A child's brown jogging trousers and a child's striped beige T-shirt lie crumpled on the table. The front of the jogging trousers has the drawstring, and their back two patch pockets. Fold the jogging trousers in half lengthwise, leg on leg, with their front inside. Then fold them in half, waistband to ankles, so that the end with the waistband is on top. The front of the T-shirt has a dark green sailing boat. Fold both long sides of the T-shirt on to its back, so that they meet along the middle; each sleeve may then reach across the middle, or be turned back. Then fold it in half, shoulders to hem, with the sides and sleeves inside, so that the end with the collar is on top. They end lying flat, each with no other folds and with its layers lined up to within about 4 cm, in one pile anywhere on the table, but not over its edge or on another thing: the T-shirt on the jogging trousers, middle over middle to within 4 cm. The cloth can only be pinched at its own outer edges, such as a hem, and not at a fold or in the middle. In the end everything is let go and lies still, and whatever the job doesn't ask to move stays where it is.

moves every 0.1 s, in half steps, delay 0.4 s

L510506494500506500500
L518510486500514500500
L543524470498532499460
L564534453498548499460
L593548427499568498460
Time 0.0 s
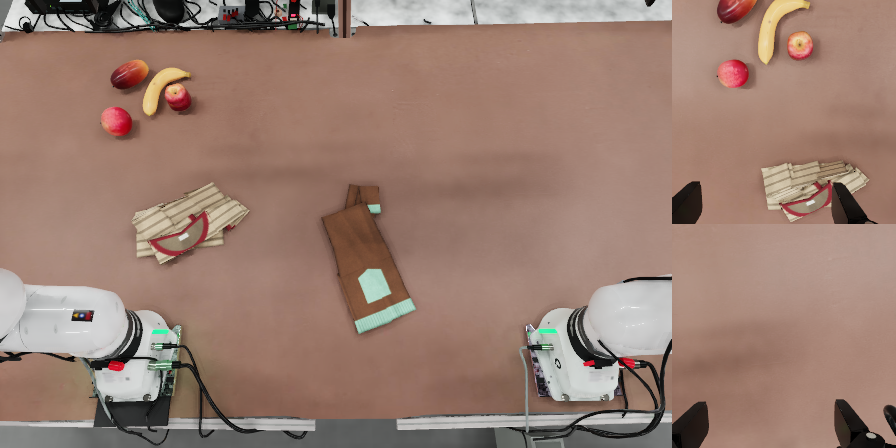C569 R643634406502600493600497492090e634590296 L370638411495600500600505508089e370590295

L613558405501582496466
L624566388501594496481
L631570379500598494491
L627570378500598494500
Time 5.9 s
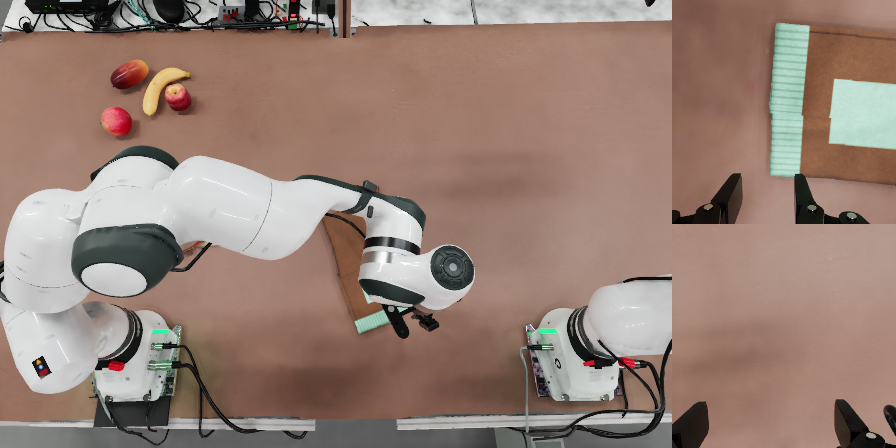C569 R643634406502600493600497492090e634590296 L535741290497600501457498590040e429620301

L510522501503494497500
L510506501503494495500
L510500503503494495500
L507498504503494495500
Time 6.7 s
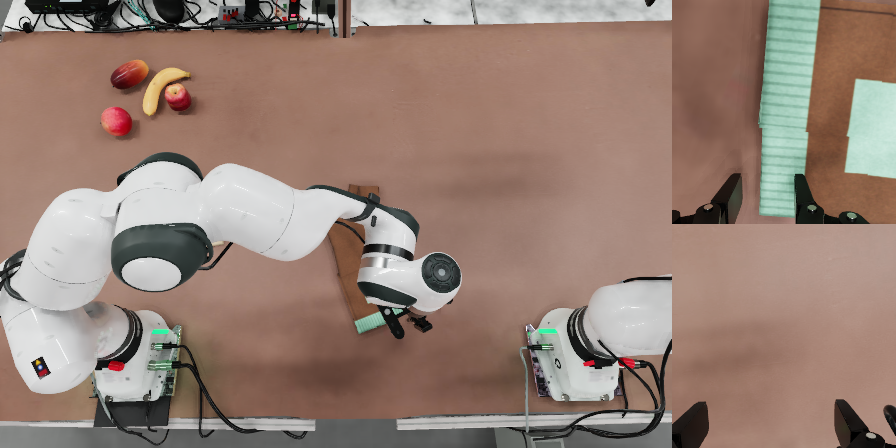C569 R643634406502600493600497492090e634590296 L535755290497600499455499589040e433627303

hold
L498496501
L497494503
L497494503
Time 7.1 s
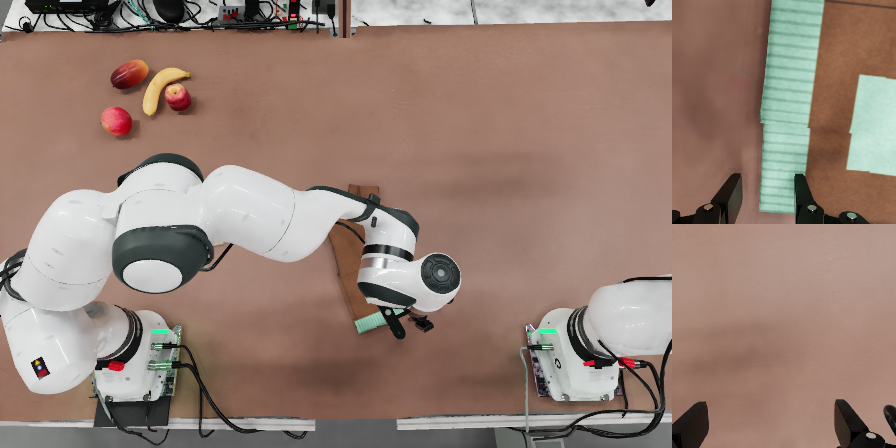C569 R643634406502600493600497492090e634590296 L536755290498600500454499589040e433627302

L497494503
L495494503
L496496501
L494498500
L494500500
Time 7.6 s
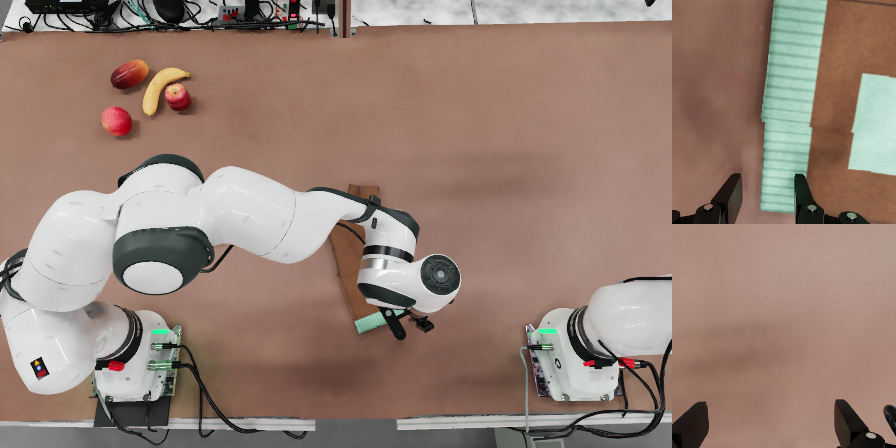C569 R643634406502600493600497492090e634590296 L536755290499600500454499589040e434627302

L494502498
L494502498
L494502498
L494500498
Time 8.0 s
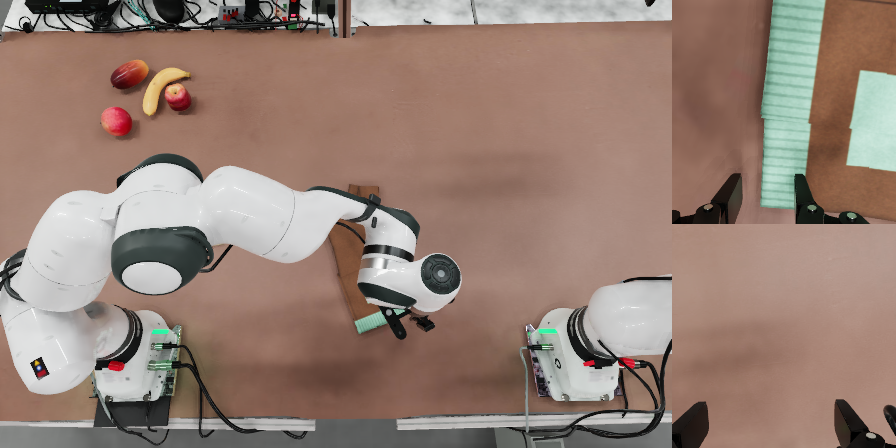C569 R643634406502600493600497492090e634590296 L536754291499600501453499589040e433627302

L496500501
hold
hold
hold
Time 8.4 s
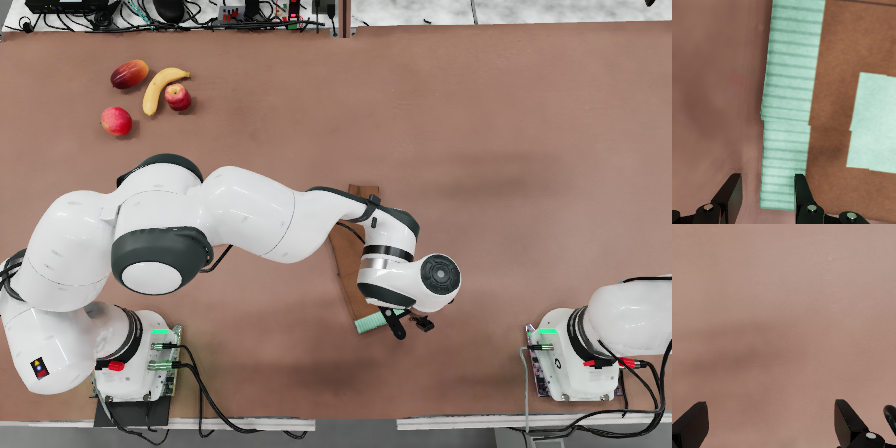C569 R643634406502600493600497492090e634590296 L536755291499600501454499589040e433627302

hold
hold
hold
L500506500
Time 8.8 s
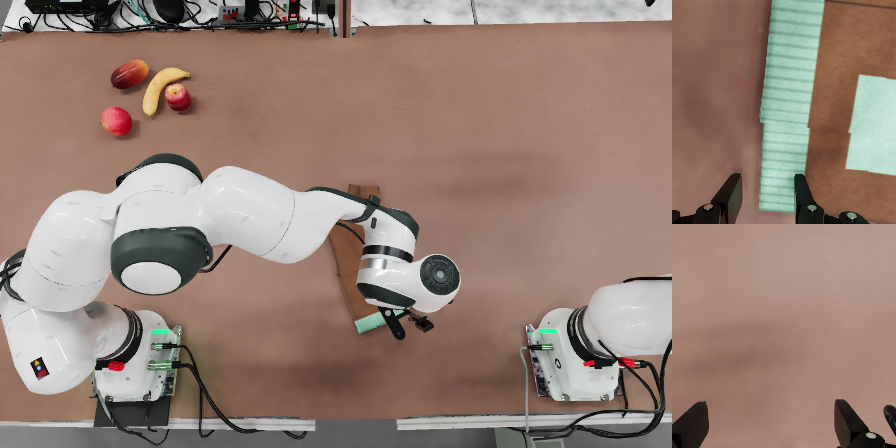C569 R643634406502600493600497492090e634590296 L536755291498600501454499589040e433627302

L500512500
L500518500
L502522499
L505526497
L507528496
L510532494
L514536493
L514542493
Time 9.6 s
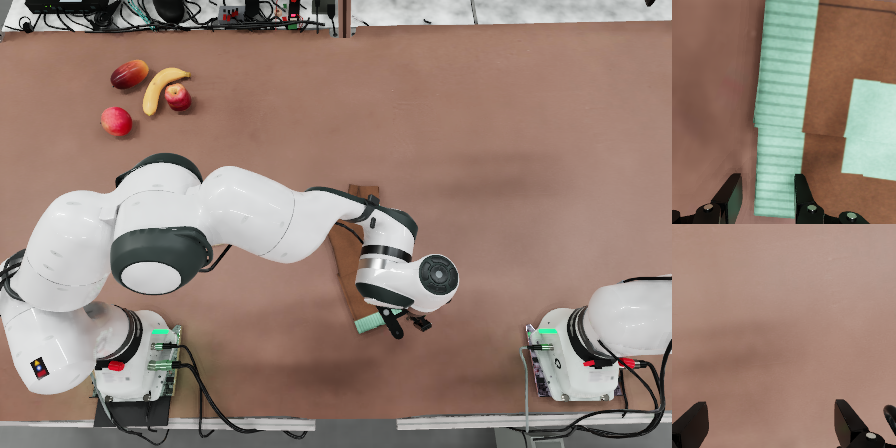C569 R643634406502600493600497492090e634590296 L534756291497600501454498589040e433627302

L514546493
L513552491
L500500500500500500500
hold
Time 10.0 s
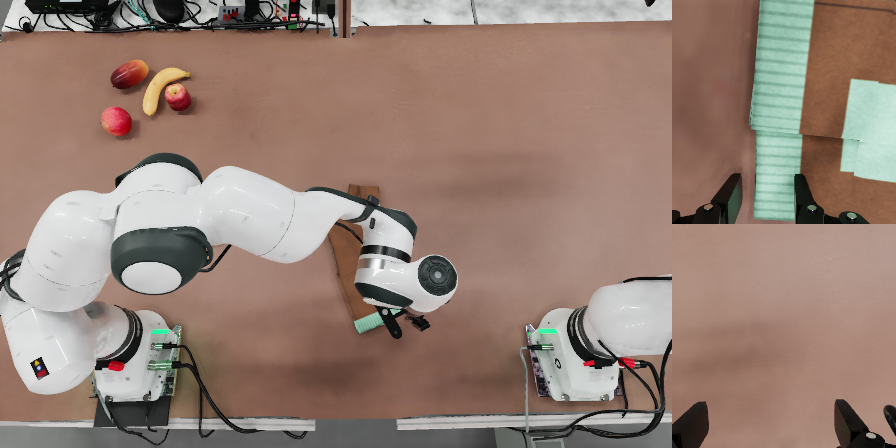C569 R643634406502600493600497492090e634590296 L534756292497600502454497589040e433627302

hold
hold
hold
L500502500497498497500
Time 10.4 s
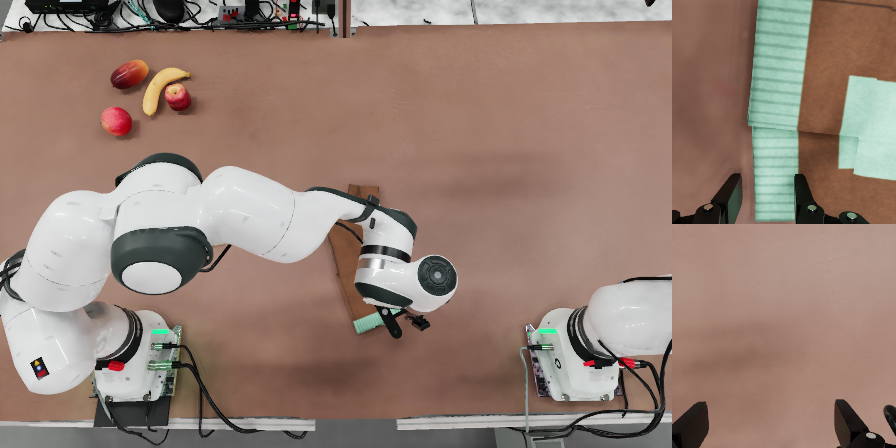C569 R643634406502600493600497492090e634590296 L534756292497600502454497589040e433626302

L500502500497498497460
L501502498497498497460
L501502498499500498460
L500506492498500499475
L504506493498500499487
L503506495498500499487
L503506497498500499487
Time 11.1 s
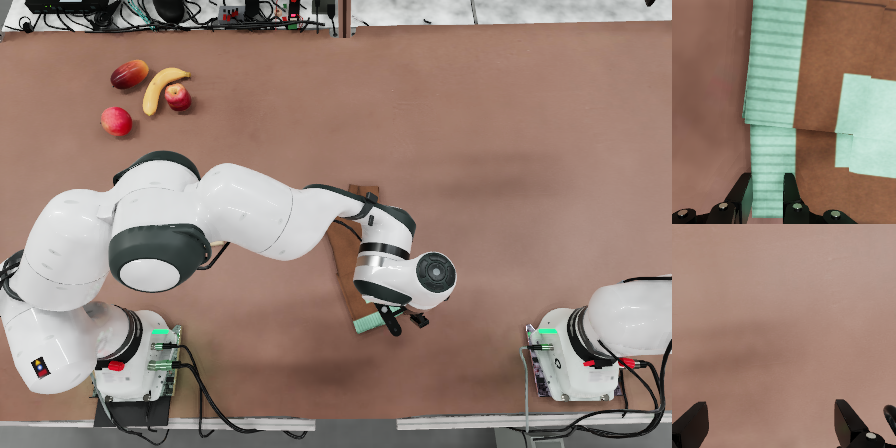C569 R643634406502600493600497492090e634590296 L534755293498600502454498589012e433626303

L502504499
L502504499
L502504499
L502504499
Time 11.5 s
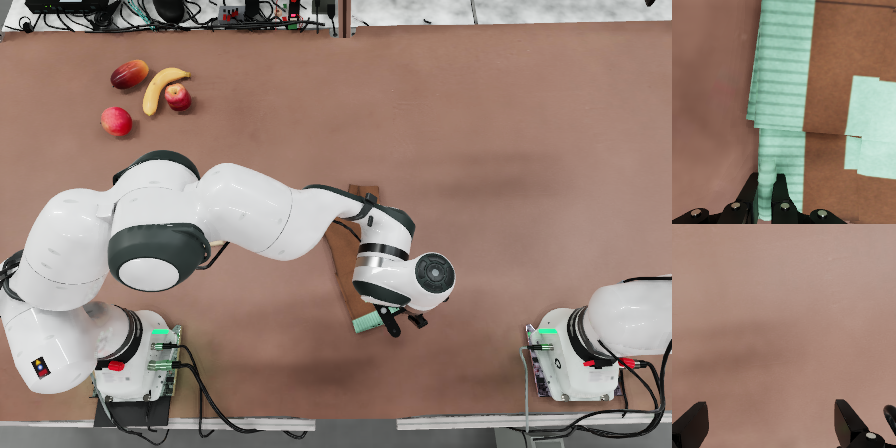C569 R643634406502600493600497492090e634590296 L534756292498600501454498589012e432626303

L502504499
L502504499
L502504499
L502504499
L502504499
L502504499
L502504499
L502504499
L502498499
L502492499
L502476499
L502460499
L501436498
L498414501
L495384505503498503490
L490360508
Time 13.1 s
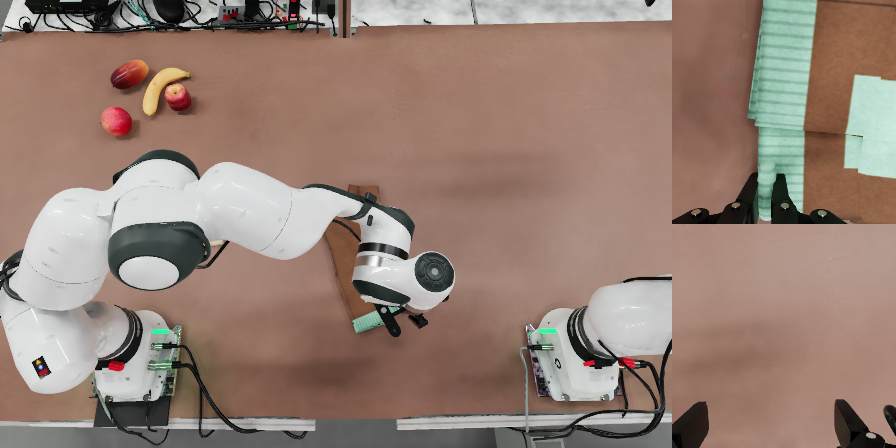C569 R643634406502600493600497492090e634590296 L534755292499600500454499589012e432626303

L483340510505492503490
L479332511503486503490
L471332515503476503490
L466336518503466503490
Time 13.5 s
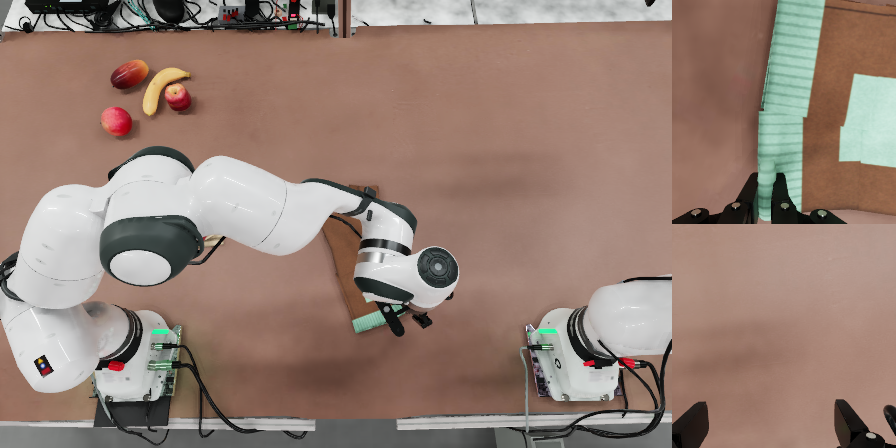C569 R643634406502600493600497492090e634590296 L536747291500600499453501588012e429622304

L460346519503454505490
L459356516503448505490
L456360518503436505490
L454358517501428502490
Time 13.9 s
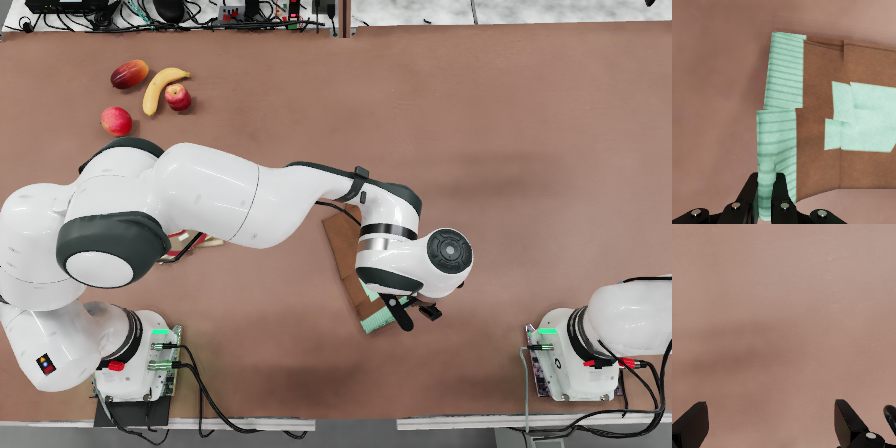C569 R643634406502600493600497492090e634590296 L535726293500600499444501583012e423614301

L454356519501420502490
L451354522501418502490
L450352524501416502490
L452352525501416502490
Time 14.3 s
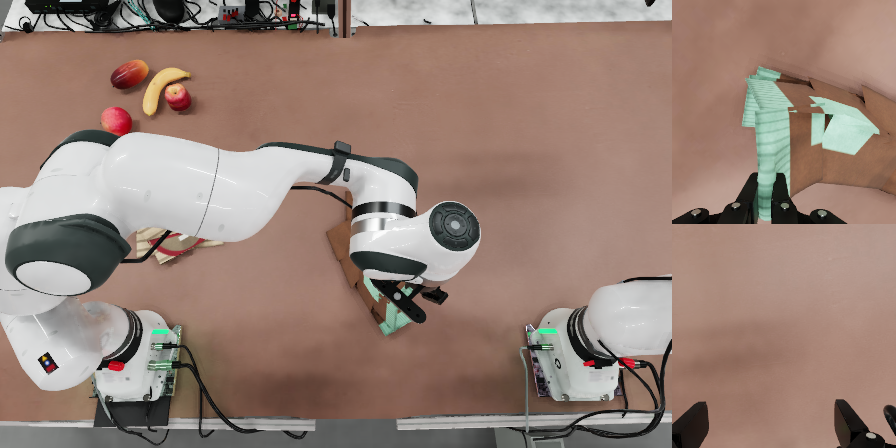C569 R643634406502600493600497492090e634590296 L532709296499600499422500563012e416606297

L453356523502418501490
L456360519502422501490
L454360517500420500490
L455358515500420500490
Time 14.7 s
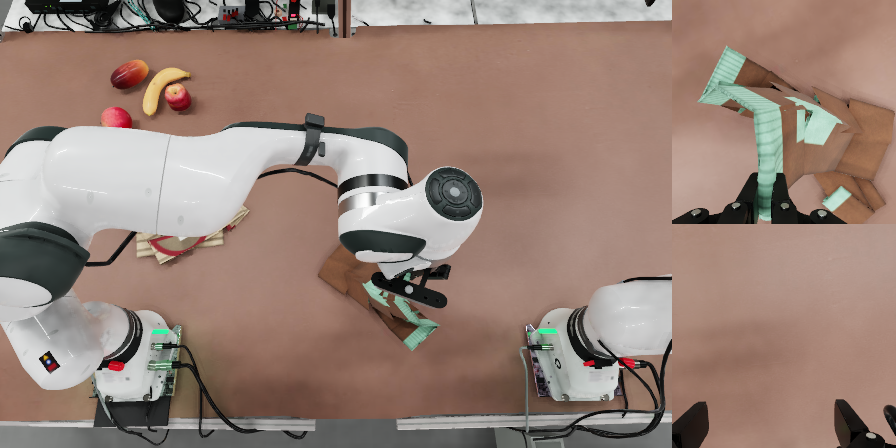C569 R643634406502600493600497492090e634590296 L527692301498600499403499525012e409601294

L454354517498418499490
L455352515498416499490
L453352515498416499490
L453352513498416499490
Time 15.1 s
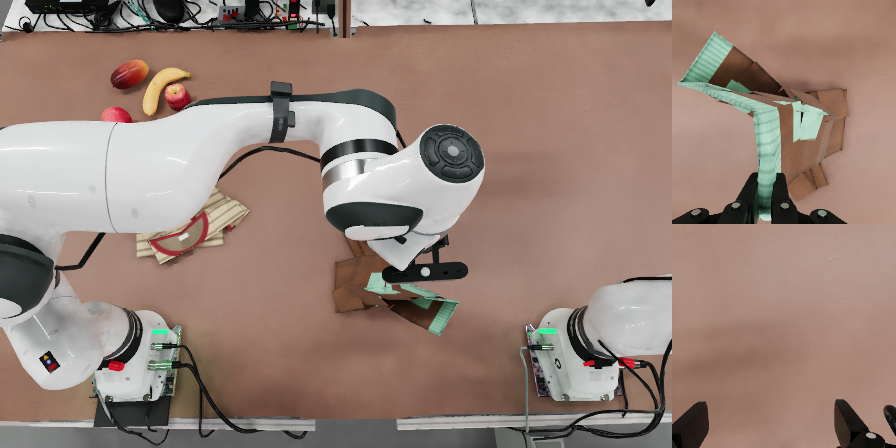C569 R643634406502600493600497492090e634590296 L523676305498600500401498484012e404597290

L454352511496418499490
L456352511497418497490
L453360513497420497490
L451368514497422497490
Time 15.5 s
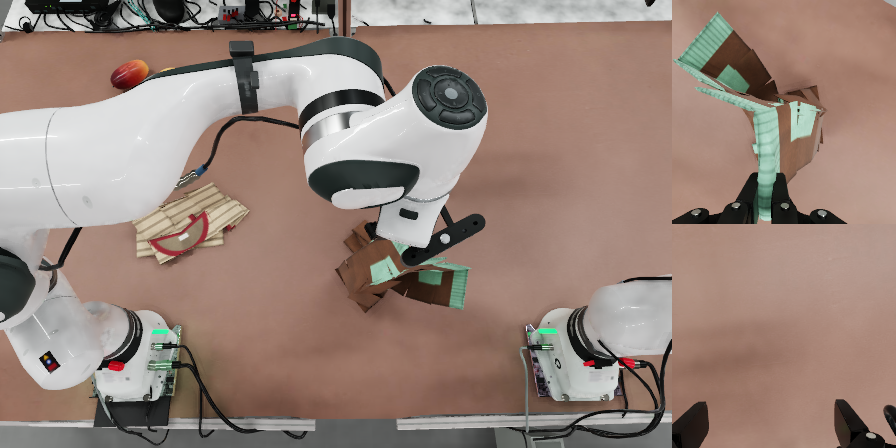C569 R643634406502600493600497492090e634590296 L518659310498600500417499444012e401595289

L444378518497422497490
L437384521497420497490
R489500495501496502500 L428392529497418497490
R477500492501490504500 L419396535497418497490
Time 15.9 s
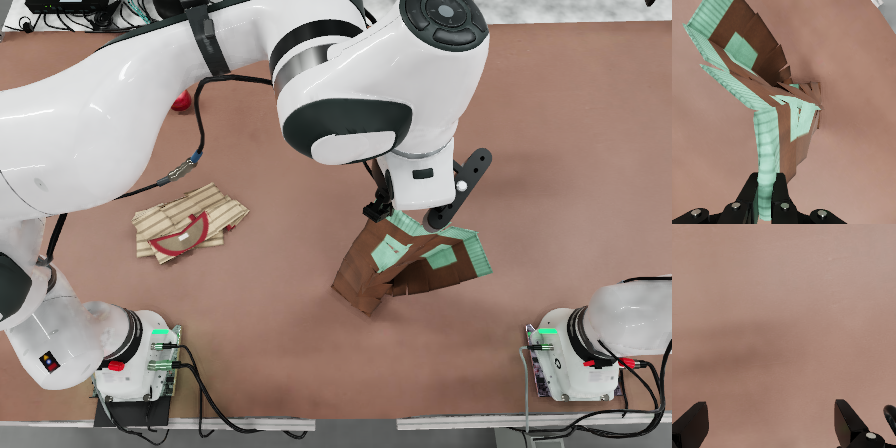C569 R643634406502600493600497492090e634590296 L513642315499600500447499415012e400595289

R445500480504478509460 L411406541497416497490
R415500468507466514460 L404412545497416497490
R382498453511454521462 L401420547499418498490
R361496439514444524480 L400426544499422498490
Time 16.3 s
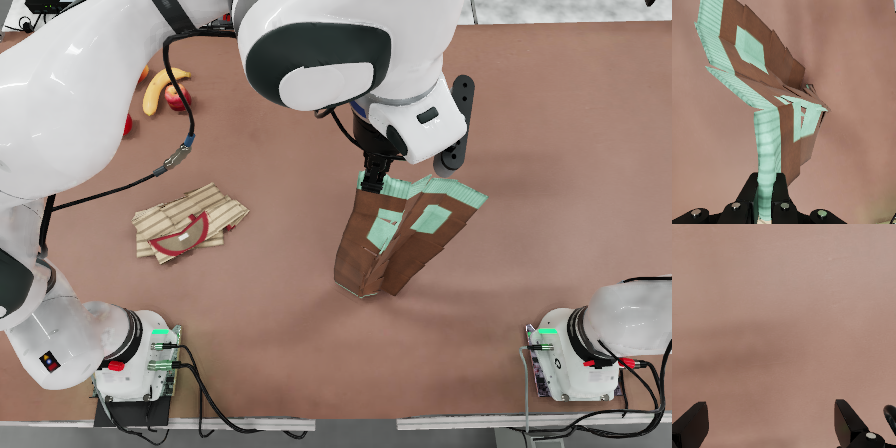C569 R643634406502600493600497493090e634590296 L507630322499600500487500401012e399594289

R345494427517436529500 L400428542499422498490
R335496418519432532500 L398428542497420495490
R332498415519430532500 L398428544497418495490
R331502417519430532500 L396426543497418495490
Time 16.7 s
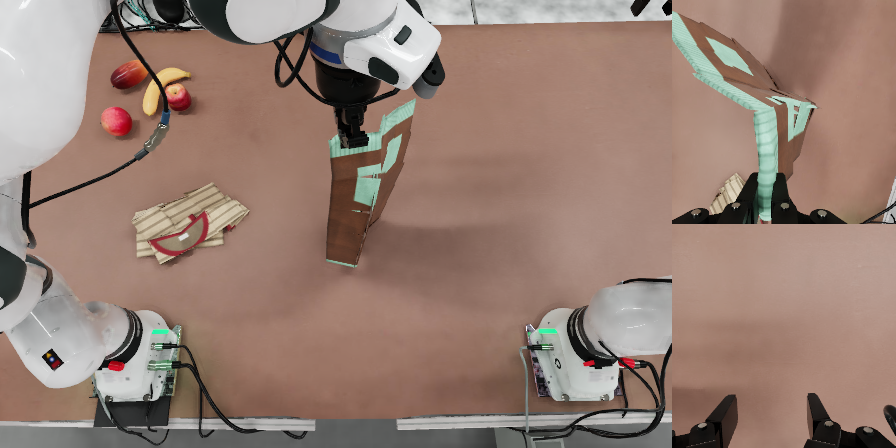C569 R628635404496600495599505512050e633589291 L495622334500600500529500404012e395593290

R333504419523430531500 L401428540497420495490
R332504421525430531500 L406430536497424495490
R334504424529432530500 L419436526497434495490
R334502422532434529500 L429440519497444495490
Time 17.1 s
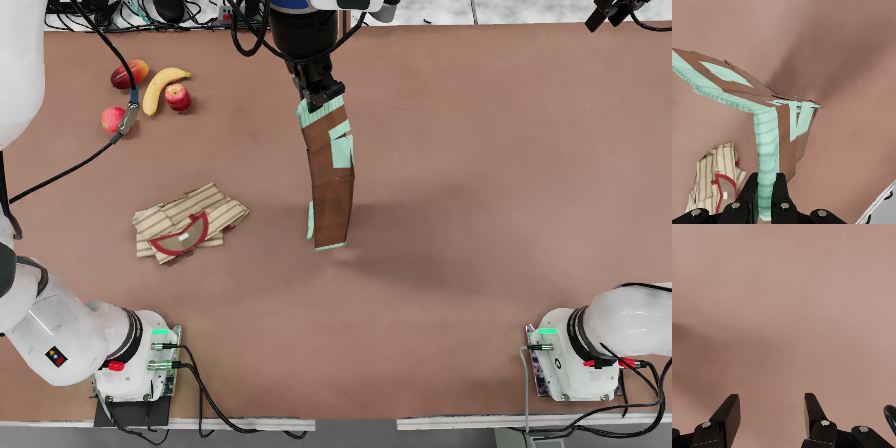C569 R603633394482598499587517546050e632588280 L482616346500600501566501425012e392592290

R334500422536434528500 L442446508497454495490
R337498420538436528500 L452450502497460495490
R344498424536438528500 L465456493497472495490
R354498427534442527500 L472462489497480495490
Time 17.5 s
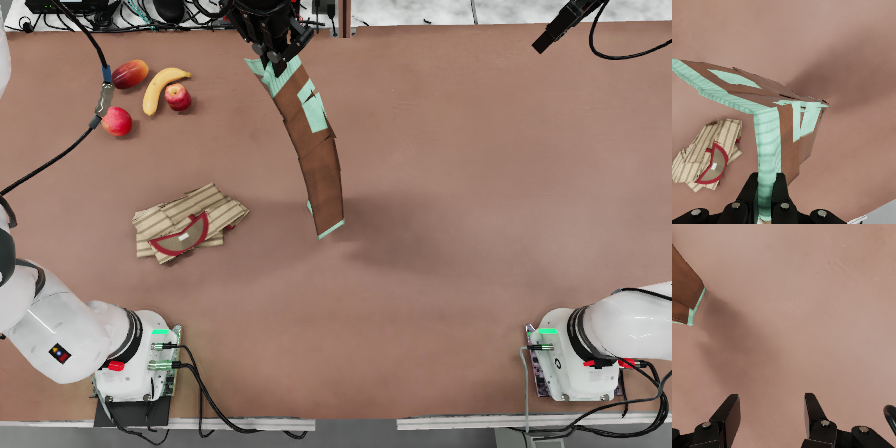C569 R576634384467595502562520576050e633588271 L471611356499600501589501454012e389592292

R374498436531448525500 L482468483497488495490
R388498446529454522500 L487470478497494495490
R420498459522464518500 L490472475497498495490
R443496466517474515500 L492472475497498495490
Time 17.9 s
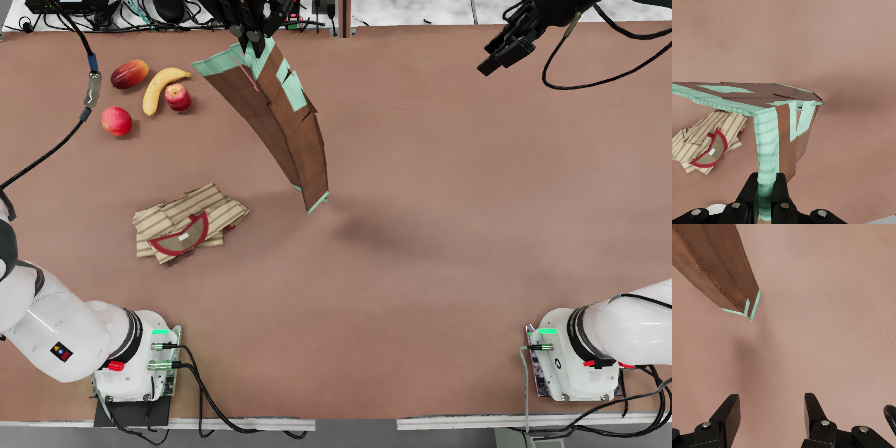C569 R551634374454589505532511594050e634588266 L465608359500600502595501470012e389592293

R471494478510484511500 L492472475497498495490
R487494486506492508500 L492472475
R496492491502496507500 L491474477
R498494493502498507500 L492482481
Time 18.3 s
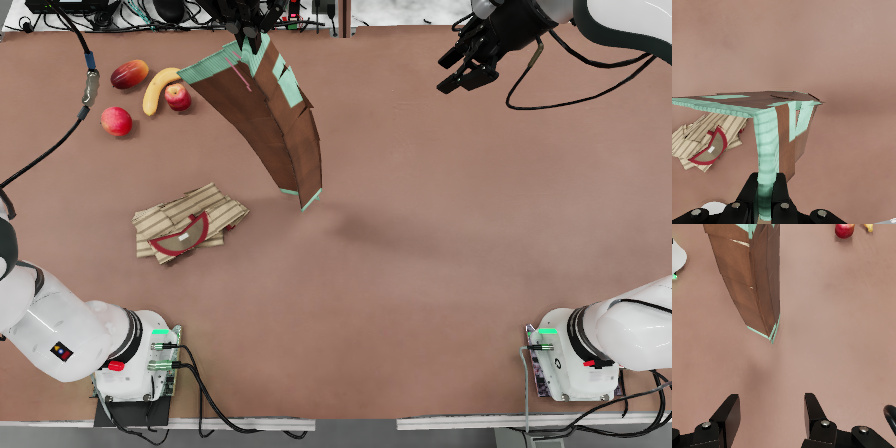C569 R536634368446584505511501599050e635588264 L465608360500600502596501472012e389592293

R498494491502498507500 L495490486
R500494492503498505500 L496498491
R502494492 L500502494
R504494493 L499506498
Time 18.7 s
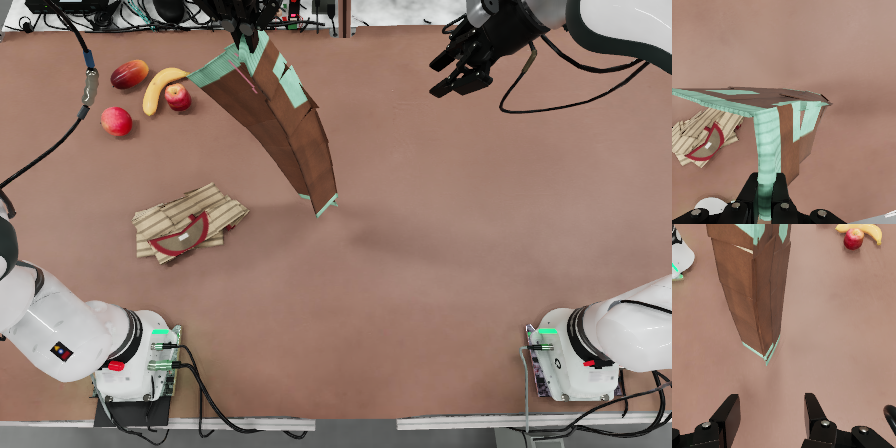C569 R534634367445584505509500600050e635588264 L464604358502600501596498473012e388592293

R503496495 L498506499
L498506499
L498506499
L498504499
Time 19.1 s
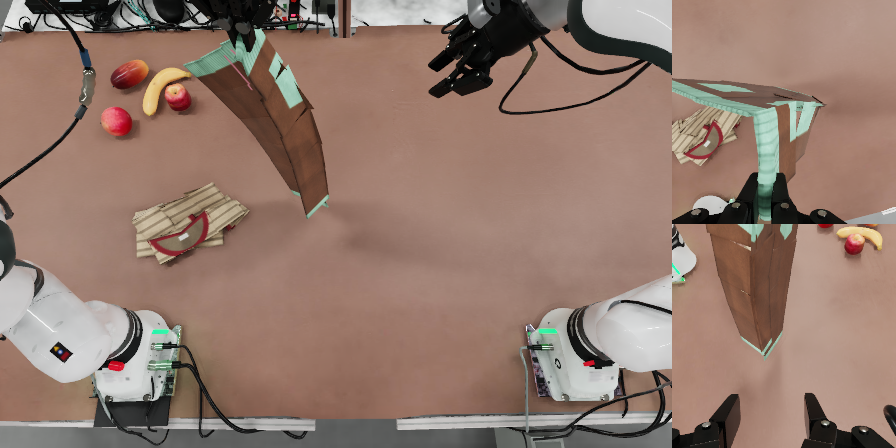C569 R534634367444583505508499600050e635589263 L464603357502600501596498473012e388592292

hold
hold
hold
hold
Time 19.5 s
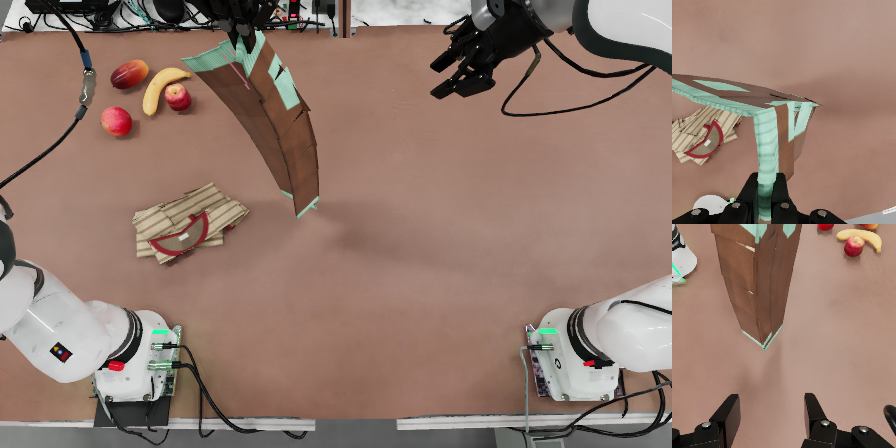C569 R534634366444582505508499600050e636589262 L464604357502600500596499473012e388591292

L501500504
L503500505
L503500505
L505500505
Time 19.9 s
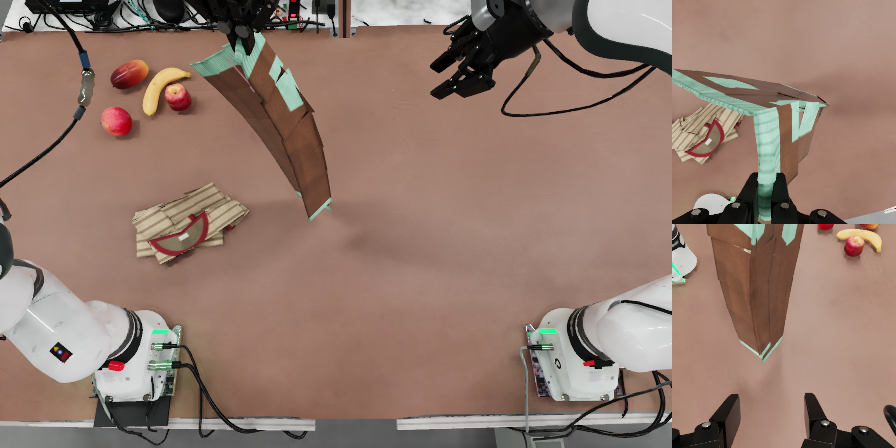C569 R534634366444582505508499600050e636589262 L463604356501600500596499473012e388591292

L503500503
L503500503
hold
hold
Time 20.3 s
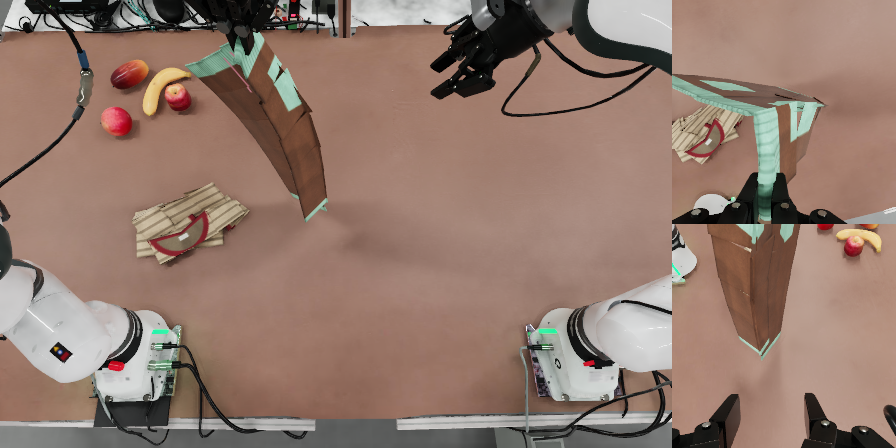C569 R534634366443582505508499600050e636589262 L463604356501600501596499473012e388591292

hold
hold
hold
hold
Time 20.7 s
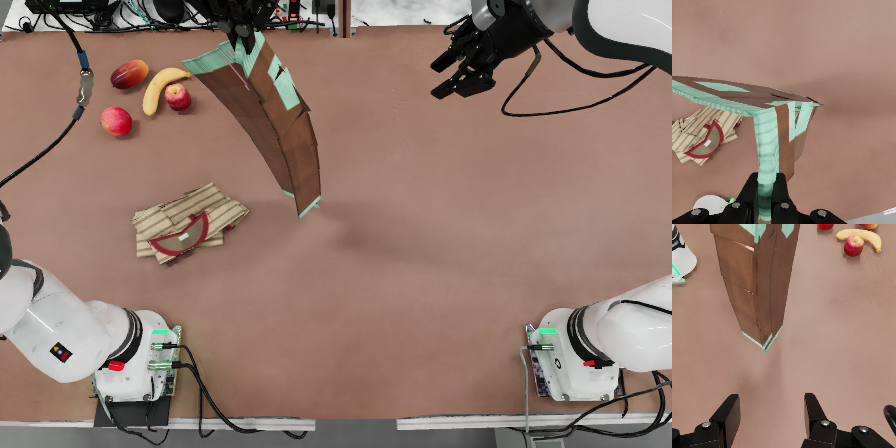C569 R534634366443582505508499600050e636589262 L464604356502600501596499473012e388591292

hold
hold
hold
hold
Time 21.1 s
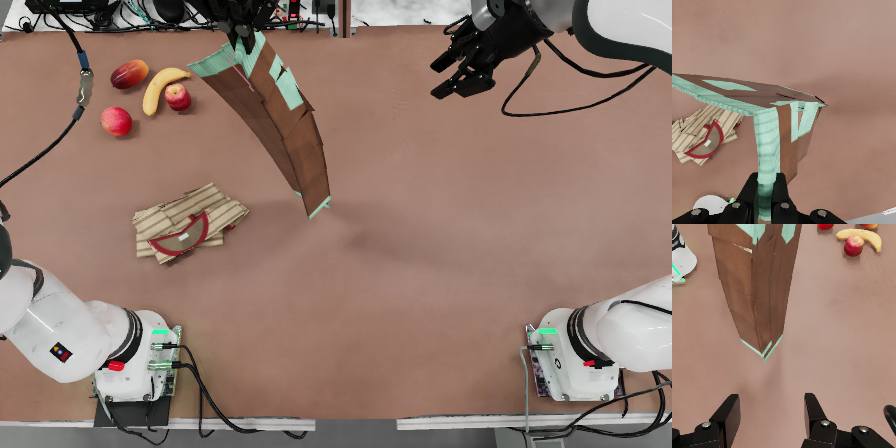C569 R534634366444582505508499600050e636589262 L464604356502600501596499473012e388591292

hold
hold
hold
hold
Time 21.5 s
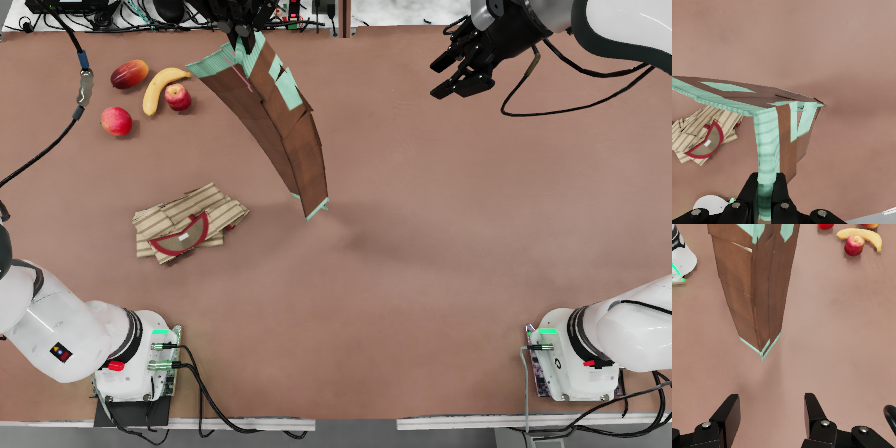C569 R534634366444582505508499600050e636589263 L464604356502600501596499473012e388591292

hold
hold
hold
hold
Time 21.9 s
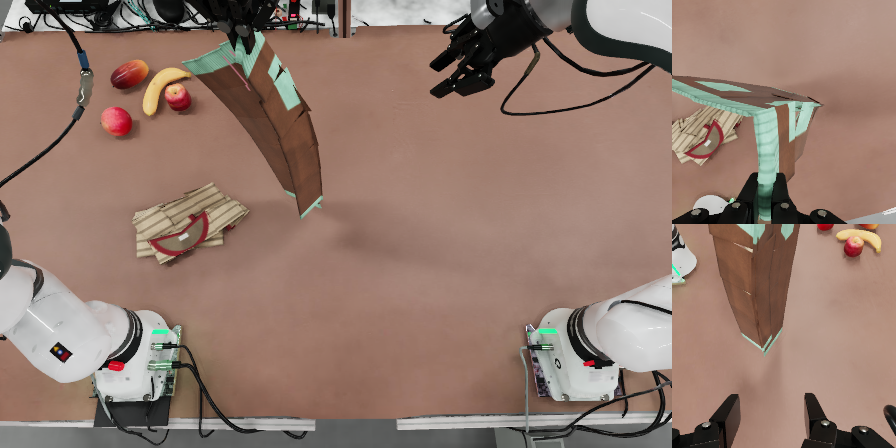C569 R534634367443582505508499600050e636589263 L464604356502600501596499473012e388591292

hold
hold
hold
hold
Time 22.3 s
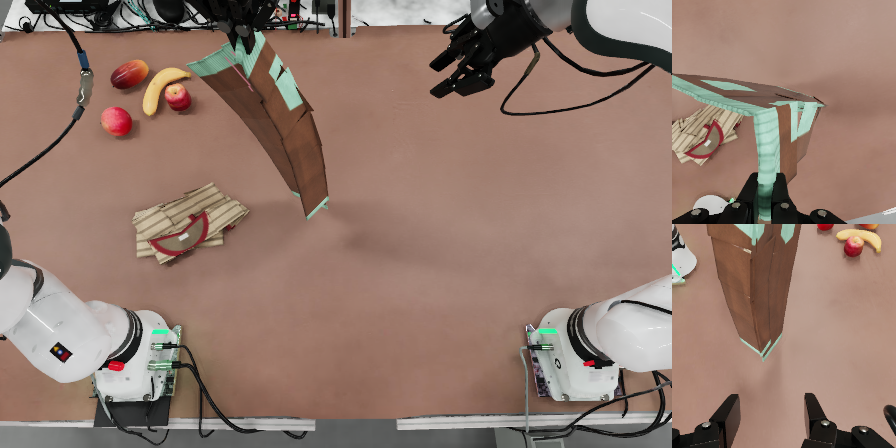C569 R534634367443582505508499600050e636589263 L464604356502600501596499473012e388591292

hold
hold
hold
hold
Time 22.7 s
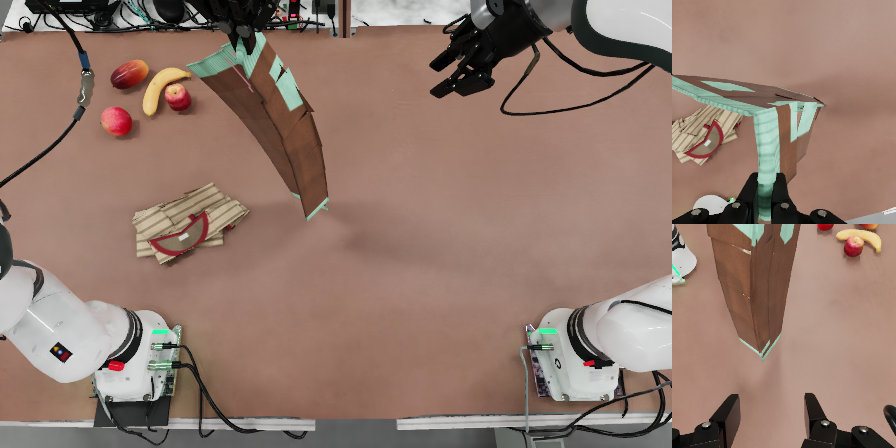C569 R534634367443582505508499600050e636589263 L464604356502600501596499473012e388591292

hold
hold
hold
hold
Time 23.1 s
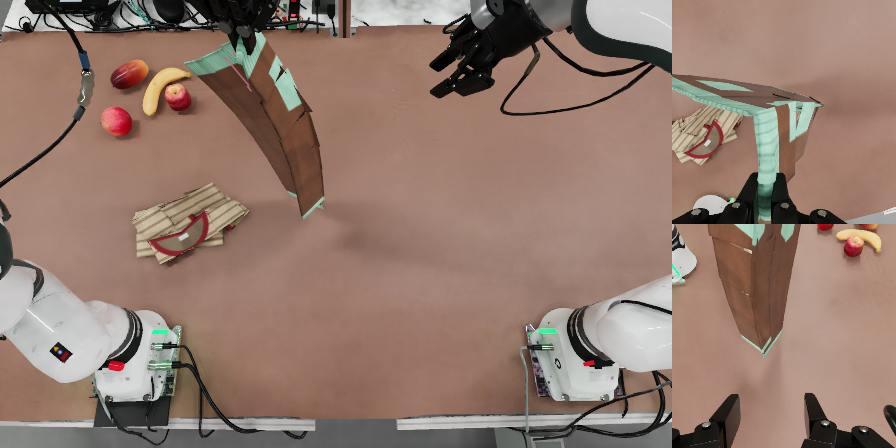C569 R534634367443582505508499600050e636589263 L464604356502600501596499473012e388591292

hold
hold
hold
hold
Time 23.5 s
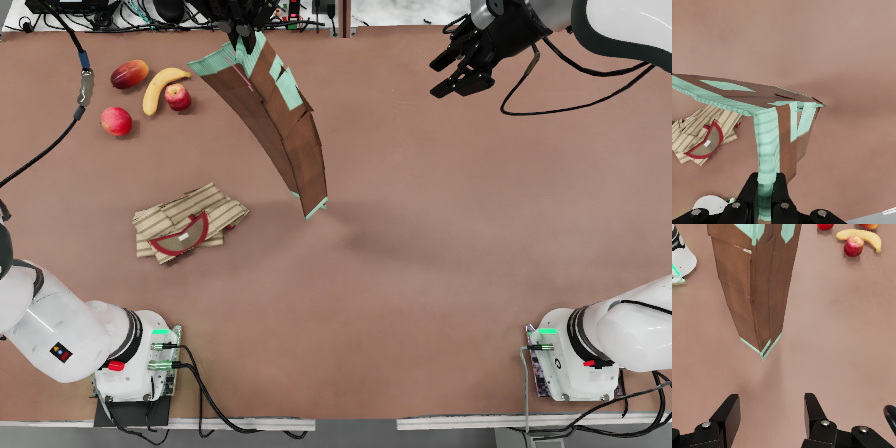C569 R534634367443582505508499600050e636589263 L464604357502600501596498473012e388591292

hold
hold
hold
hold
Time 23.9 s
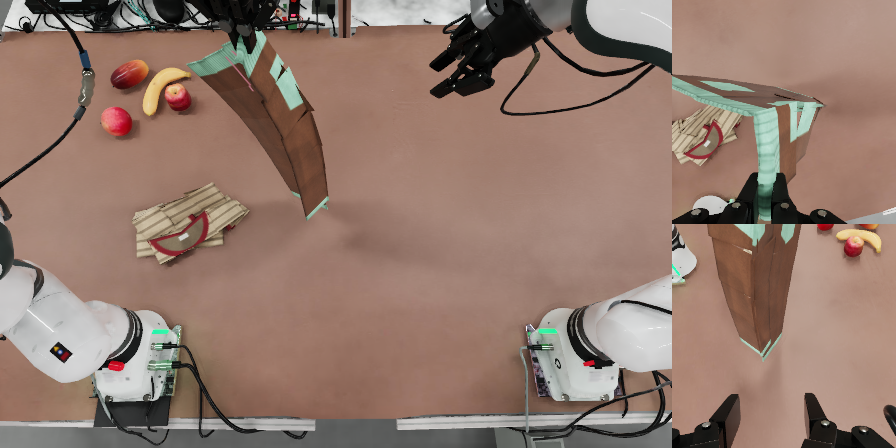C569 R534634367443582505508499600050e636589263 L464604357502600501596498473012e388591292

hold
hold
hold
hold
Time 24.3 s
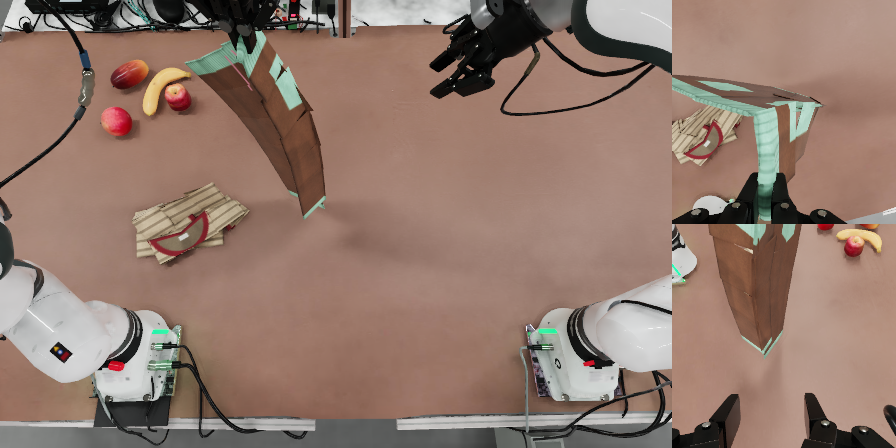C569 R534634366443582505508499600050e636589263 L464604357502600501596498473012e388591292

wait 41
L500500500500502500490
L500500500500504500490
L500500500500510500490
L498500499500514500490
L498500499500520500490
L498500499500524500490
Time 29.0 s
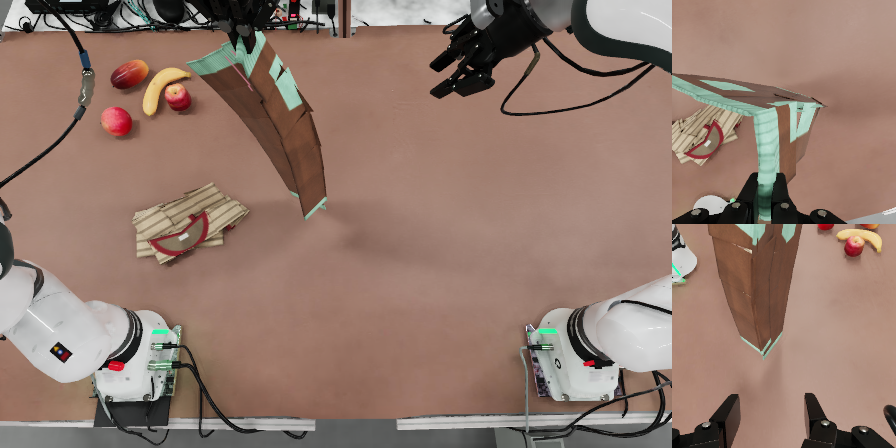C569 R534634366444582505508499600050e636589263 L464604357502600501596499473012e388591292

L498500499500530500490
L498500499500536500490
L498500499500542500490
L498500501499546502490
